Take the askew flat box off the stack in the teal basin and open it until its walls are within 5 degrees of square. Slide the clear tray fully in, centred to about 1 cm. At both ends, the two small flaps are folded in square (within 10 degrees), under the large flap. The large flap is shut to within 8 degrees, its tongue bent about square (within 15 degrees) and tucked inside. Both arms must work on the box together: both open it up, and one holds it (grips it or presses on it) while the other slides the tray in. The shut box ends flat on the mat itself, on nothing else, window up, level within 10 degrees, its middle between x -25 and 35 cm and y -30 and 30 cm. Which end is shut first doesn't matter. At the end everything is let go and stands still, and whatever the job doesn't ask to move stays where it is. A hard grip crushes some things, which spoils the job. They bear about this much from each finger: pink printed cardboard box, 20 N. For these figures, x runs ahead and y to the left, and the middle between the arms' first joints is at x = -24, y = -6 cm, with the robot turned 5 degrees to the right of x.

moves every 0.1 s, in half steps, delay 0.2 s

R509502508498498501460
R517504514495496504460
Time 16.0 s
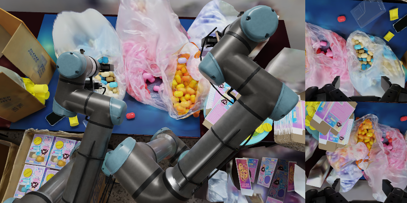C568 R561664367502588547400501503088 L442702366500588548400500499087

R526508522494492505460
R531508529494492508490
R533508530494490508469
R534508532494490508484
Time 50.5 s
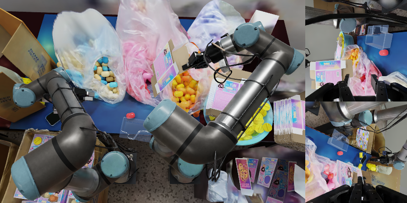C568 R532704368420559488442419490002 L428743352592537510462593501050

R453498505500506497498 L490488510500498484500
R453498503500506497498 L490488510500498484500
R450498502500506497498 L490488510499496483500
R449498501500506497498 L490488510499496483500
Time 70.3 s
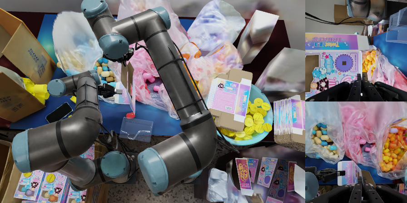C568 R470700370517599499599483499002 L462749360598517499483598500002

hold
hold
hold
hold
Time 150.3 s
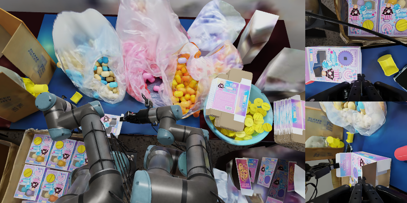C568 R457774331411545503544589492001 L408774334518598511403516517001

L494500502489500442499
L494500502489500439499
L494500502489500439499
L494500502489500439499
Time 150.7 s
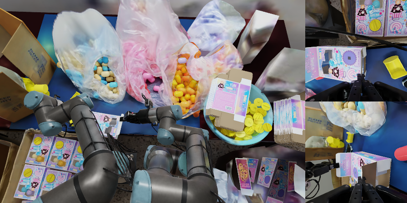C568 R457774331411545503544589492001 L408774335539592507409537517001

L494502502489500439499
L494502502489500439499
R503502500 L495502504489500439499
L495502504489500439499
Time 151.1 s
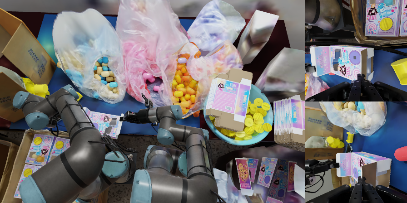C568 R457774331411545503544589492001 L407774335561579502421560514001

L495502504490500438499
R501502502 L494502505490500438499
R501502502499500498515 L495500504492500452515
R501502502499500498515 L495500504495500468515
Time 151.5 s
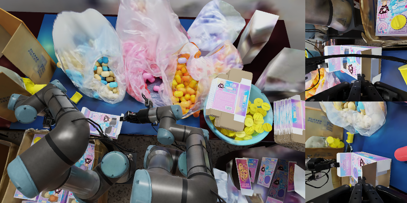C568 R458774331411545503544589492001 L407774335579561499439579511001

R503502500499500498515 L497500503496500483515
R502502499500500500515 L498500501498500491515
R500500500500500500506 L498498501500500497505
hold
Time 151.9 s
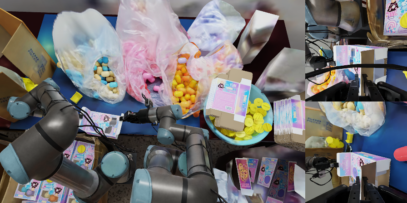C568 R458774331411545502545589491016 L406774335587550498450586509016

hold
hold
hold
hold
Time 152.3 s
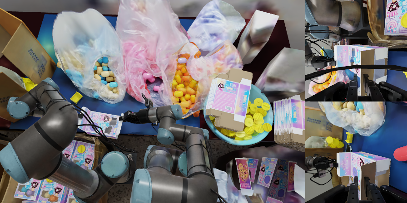C568 R458774332411545503545589492016 L406774335587550498451586509016

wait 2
R511494501 L490494500
R521490501 L480490501
R526488500 L477488501
R530486499 L472486500
R530486499 L472486500
R530484499 L472484500
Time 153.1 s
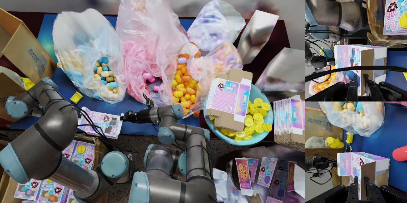C568 R460773332411545502545589492016 L404773336586550498450586509016

R524488498 L477488501
R513490494500502484484 L486490499499502514484
R505492491499504470484 L494492499500504528484
R500494490499504470484 L499496498500504528484
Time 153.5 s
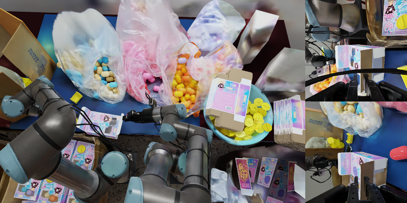C568 R463772331411545503545589492016 L401771336586550498450586510016

R497494487499504462490 L503496500501504536490
R495492488500506459493 L506496501501504538495
R495492488500506459500 L506496501499504537500
R495492488500506459500 L506496501501506538500
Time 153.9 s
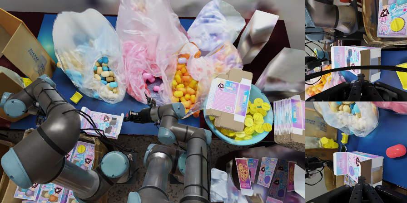C568 R463771330418557503557582490000 L401770336579562497439579511000

R494492489499506462500 L506496501501506536500
R495494491499506464500 L506496501500506534500
R495494491499506467500 L506496501500504531500
R496494493500506469500 L504496499500504528500
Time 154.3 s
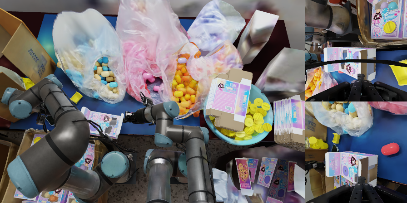C568 R462770328429570505570571488000 L401770336568573495428568512000

R496496493500504472500 L504498499500504526500
R496496493500504474500 L503498500500504526500
R498496494499504477500 L503498500501502523500
R498496494501504479500 L503498500499502521500
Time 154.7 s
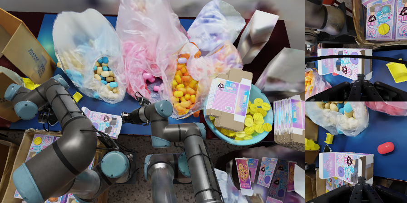C568 R462770327439579506578561487000 L402769336559581494420559514000

R498496494501502479500 L503498500500502518500
R497498497500502484500 L503500500500502516500
R497498497500502484500 L503500500499502514500
R497498497500502484500 L504500499500502516500
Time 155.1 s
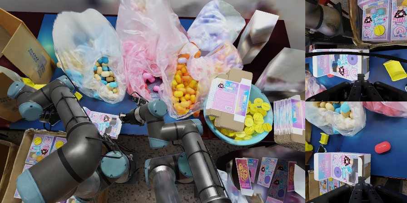C568 R461769326446584507583554486000 L402769336551586494416552515000

R498498494499502483500 L504500499500502516500
R498498494500502482500 L504498499500502516500
R498498494499502480500 L504498499500502516500
R498496494499502480500 L503498500501502517500
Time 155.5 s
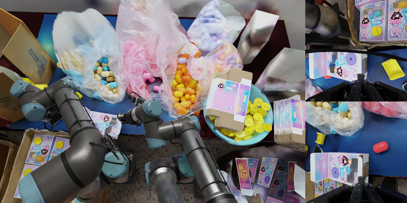C568 R461769326451587507586549485000 L402769336546589494413546515000

R498496494499502480500 L503498500500504518500
R499498496500502484500 L503500500499502514500
R500498497500502490500 L502500499499502508500
R500500500501502494500
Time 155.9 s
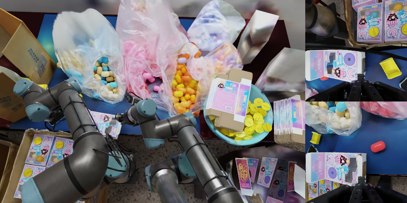C568 R461769325459591507589542484000 L402768336539592494410540517000

hold
hold
hold
hold
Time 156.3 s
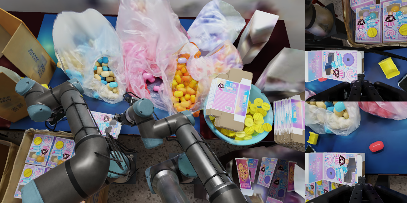C568 R461769325461592507590540483000 L402768336537593493409538517000

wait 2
R499510498 L503512500499500498500
R496520498500500503500 L504520499499500496500
R495526497 L504524499499500493500
R496532495 L503528500499500493500
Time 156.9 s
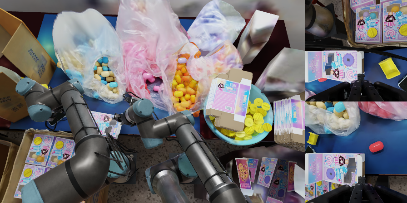C568 R461769325461592508590540483000 L402769336537592493409538517000

R497532497 L497530500
R499530496 L496530501
R497528497 L497528500
R497524497 L500524500
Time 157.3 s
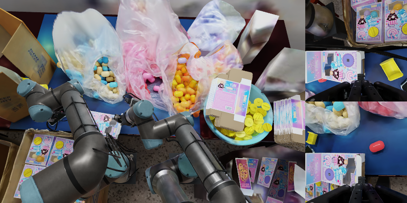C568 R460773325460591508590541483000 L403773336540591492410541517000

R496522498 L502522499
R496520498 L502522499
R497516497 L502516499
R503502497 L497502500
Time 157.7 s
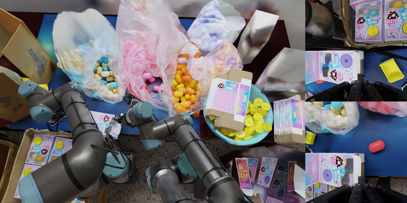C568 R460775325460591508590541483000 L403775336540591492410541517000

R509488495 L491486502
R513476494 L487474503
R516468494 L483464504
R513470497 L487470503
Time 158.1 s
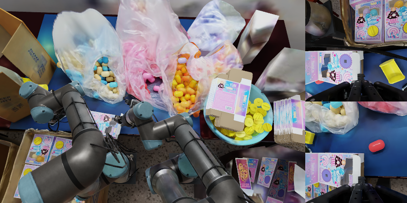C568 R460775325460591507590540483000 L403775336540591492410541517000

R509478498 L488478502
R504488499 L493486501
R502494499 L496492501
L497494500
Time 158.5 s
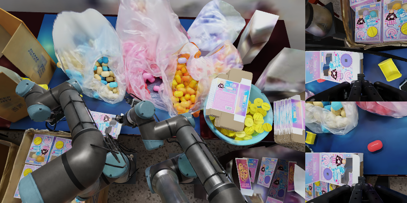C568 R462772324460591508590540483000 L401772336540591492410541517000

L497496500
hold
hold
hold
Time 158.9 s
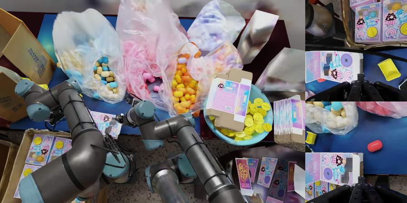C568 R462772324460591507590541483000 L401771336540591492410541517000

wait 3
R490498503 L513500500
R477496506 L524498498
R465496508 L536496496
R465496508 L537498495
R461496509 L542496494
R459494510 L543496493
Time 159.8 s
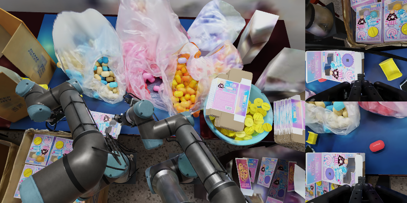C568 R459771325460591507590541483000 L403771336540591493410541517000

R456494510 L546496493
R461494509 L542496494
R468508508 L536510496
R474520506 L529522497
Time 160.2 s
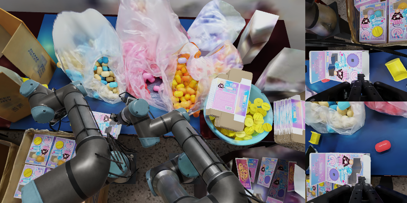C568 R454770326460591507590541483000 L408770335540591493410541517000

R483522504 L522524498
R484530503 L519530498
R486536501 L516536497
R490534500 L513530497
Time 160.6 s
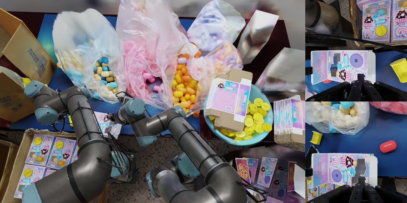C568 R451772327460591508590541483000 L411772334540591493410541517000

R505530496 L498526501
R519524495 L484522503
R532522492 L473520504
R538518492 L465518505
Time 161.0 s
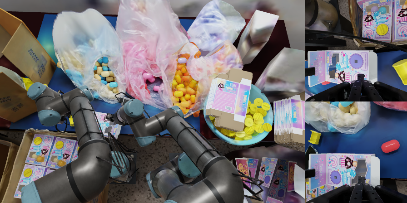C568 R450775327460591508590541483000 L412776334540591493410541517000

R539520491 L462520508
R539522491500500503500 L462522508499500498500
R536524491 L465522508
R532526492499500506500 L468526505498500494500
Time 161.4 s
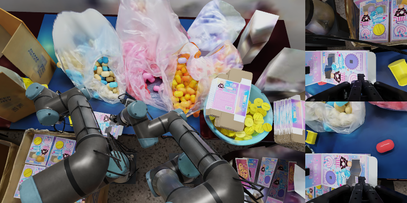C568 R455778326460591508590541483000 L408778335540591493410541517000

R528528493501500507500 L473528504499500493500
R523528494501500507500 L475528505498500491500
R522528495501500507500 L480528504498500491500
R517528496502500509500 L485526504498500491500
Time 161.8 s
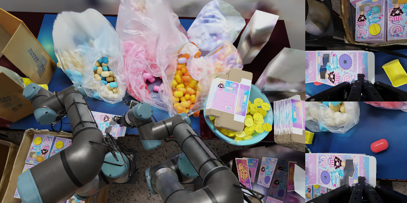C568 R458780326458590508589543483000 L404781336542590492411543516000

R513528497502500509500 L487526503498500491500
R510526497502500509500 L491524502498500491500
R507524496501500507500 L494524502499500493500
R505522496501500507500 L494522502499500493500
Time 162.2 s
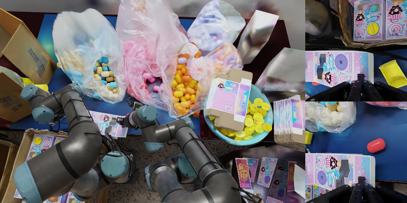C568 R460784325454589509587546484000 L402784336545589491413546516000

R505520496501500507500 L496520501499500493500
R505518496 L496518501499500493500
R503518497 L498516501
R503516497 L500514500
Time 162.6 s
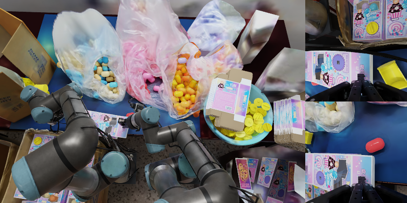C568 R461786325452587509586549484000 L402786336548587491414549516000

R502516499500500503500 L501514502
R500514497 L501512502499500496500
R499512498 L503512500
R499512498 L502512499
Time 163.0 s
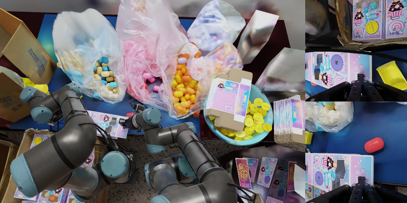C568 R461787325451586509585550484000 L402788336549587491415550516000

R499512498500500503500 L502510499
R500512497 L500510500
R500512497 L500510500
R500510497 L502510499
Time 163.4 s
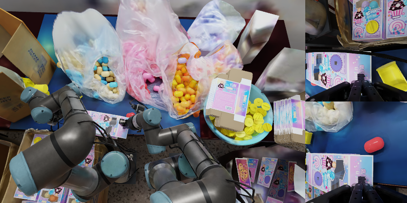C568 R461789325450586509585551484000 L402789336550586490416551516000

R500510497500500503500 L503510500500500497500
R500510497 L503510497
R500510497 L504510499
R500510497 L502510499499500496500
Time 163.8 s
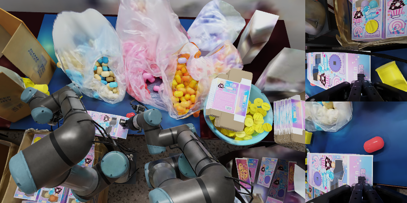C568 R461790325449586509584552484000 L402790336551586491416551516000

R499510498 L502510499
R499508498 L502508499
R502506499 L502506499
R500504497
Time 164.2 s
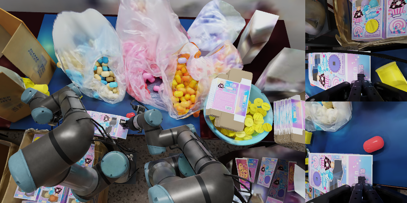C568 R461790325449585510584552484000 L402791336552585490416553516000

R500504497
hold
hold
hold
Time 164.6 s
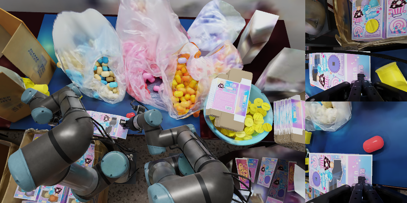C568 R461791325449585509584552484000 L402791336552585490417553516000

hold
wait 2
R503510500503500503500 L498510501
R504518499 L497520503497500497500
R507526499502500506500 L495528504499502496500
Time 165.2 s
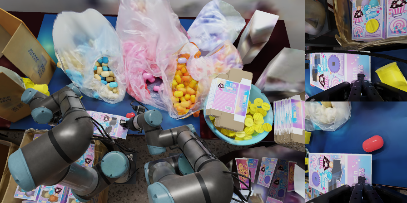C568 R461791325449585509584552484000 L402791336552585490417553516000

R507530499501500507500 L494532502498502494500
R507532499501502507500 L493530504
R506524501 L495522504
R500520500 L501520502
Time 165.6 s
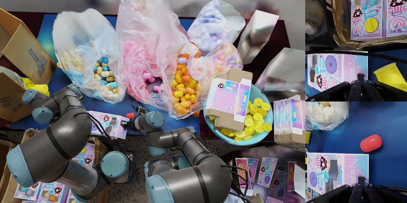C568 R461794325446584510582554484000 L402795336554584489418555516000

R493516501 L506516501
R488516502 L510516500
R486514501 L513516497
R488512502 L512512498
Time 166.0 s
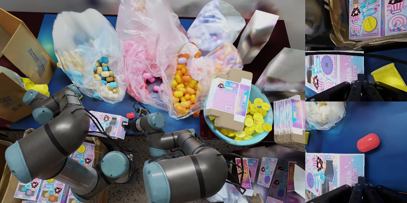C568 R461797325445583510581556484000 L402797336554583489418556516000

R488510502 L513510497
R490508503 L513508497
R488508505 L513508497
R488506505 L513506497
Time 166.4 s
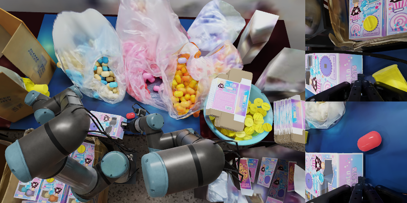C568 R460798325445583510581556484000 L403798336555583489418556516000

R488506505 L512506498
R491504505 L510504500
R493502504 L508502501
R493502504 L507502499
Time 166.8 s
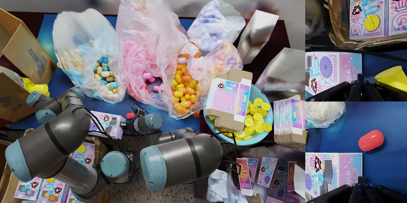C568 R458799325445583510581556484000 L405799335555583489418556516000

R493502504 L507502499
R493502504 L507502499
R491502505 L507502499
R494502505 L507500499
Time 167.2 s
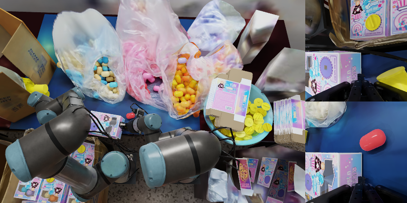C568 R457800325445583510581556484000 L405800335555583489418556516000

R494500505 L508500501
R494500505 L508500501
R493500504 L508500501
R491500505 L508500501
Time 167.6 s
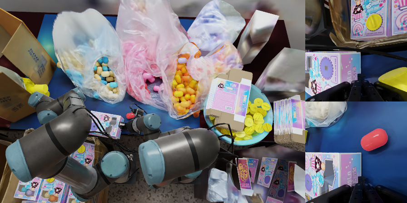C568 R457800325445583510581556484000 L406800335555583489418556516000

R491500505 L508500501
R491500505 L508500501
R494500505 L507500499
R495500504 L506500501
